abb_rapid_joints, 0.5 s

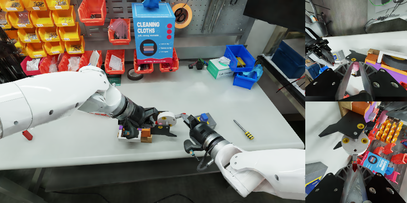R joints 52 -33 -83 -135 -4 41 -19, 499 -160 131, 91 32 -27, 9 49 87, 11. L joints 130 65 -125 -96 -3 -39 -13, 467 -18 139, 16 -51 -84, 15 86 -50, 13. Camera 96 17 658, 68 -8 -73, -12 -99 0
T_ROB_R: MoveAbsJ [52.1,-33.0,-83.0,-134.6,-4.4,41.1,-19.1], vmax, fine, tool0;
T_ROB_R: g_MoveTo 11.1;
T_ROB_L: MoveAbsJ [129.8,64.9,-125.3,-95.9,-2.9,-38.7,-12.6], vmax, fine, tool0;
T_ROB_L: g_MoveTo 13.5;

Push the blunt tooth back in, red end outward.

T_ROB_R: MoveAbsJ [47.5,-34.4,-78.8,-134.0,-3.2,43.3,-19.5], vmax, fine, tool0;
T_ROB_R: g_MoveTo 0.0;
T_ROB_L: g_MoveTo 0.0;
